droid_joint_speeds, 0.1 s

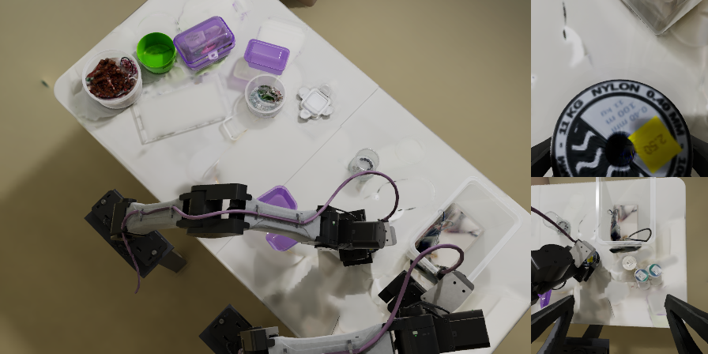R joints -38 93 106 -83 -19 -35, 299 -365 306, 45 6 -89, 1 -100 -6, 90. L joints -51 137 101 -26 -5 -9, 369 -221 19, 38 -30 -88, -64 -77 -1, 72. Camera 73 -186 1379, 18 17 -97, 69 -72 0

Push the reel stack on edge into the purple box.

[-0.03, -0.03, -0.19, -0.01, -0.38, 0.15, 0.00, -0.01, -0.19, 0.17, -0.38, 0.00, -0.01, 0.38]
